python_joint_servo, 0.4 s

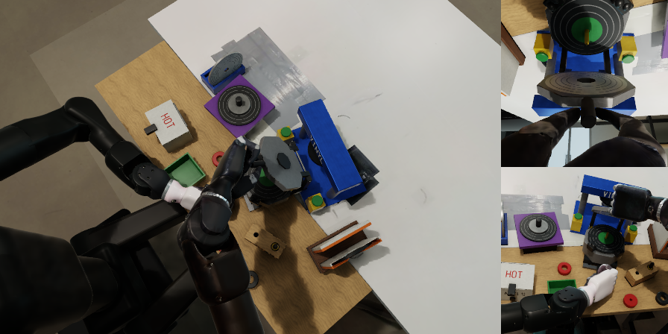R joints -84 -37 67 -13 -55 -9 45, 509 -23 235, 61 -10 -78, 15 99 -1, 14, tips -19 91 179, -20 126 190, -27 87 128, -44 92 126, -64 97 121. L joints -41 28 -71 -11 113 -3 -21, 435 -5 25, 87 3 -49, 3 -100 -1, 16, tips -2 107 162, -4 149 168, 13 111 115, 30 104 112, 46 110 111. Camera 399 -187 917, 13 24 -96, 85 -52 -1
right.servo_j([-1.460, -0.640, 1.177, -0.228, -0.967, -0.159, 0.777])
right.gripper.move(0.014)
right.move_thumb(-0.019, 0.091, 0.179)
right.move_index(-0.020, 0.126, 0.190)
right.move_middle(-0.027, 0.087, 0.128)
right.move_ring(-0.044, 0.092, 0.126)
right.move_little(-0.064, 0.097, 0.121)
left.servo_j([-0.723, 0.487, -1.232, -0.191, 1.977, -0.052, -0.365])
left.gripper.move(0.016)
left.move_thumb(-0.002, 0.107, 0.162)
left.move_index(-0.004, 0.149, 0.168)
left.move_middle(0.013, 0.111, 0.115)
left.move_ring(0.030, 0.104, 0.112)
left.move_little(0.046, 0.110, 0.111)

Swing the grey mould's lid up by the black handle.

right.servo_j([-1.528, -0.642, 1.220, -0.070, -1.044, -0.196, 0.644])
right.gripper.move(0.000)
right.move_index(-0.020, 0.127, 0.190)
left.servo_j([-0.721, 0.491, -1.236, -0.213, 1.968, -0.056, -0.356])
left.gripper.move(0.000)
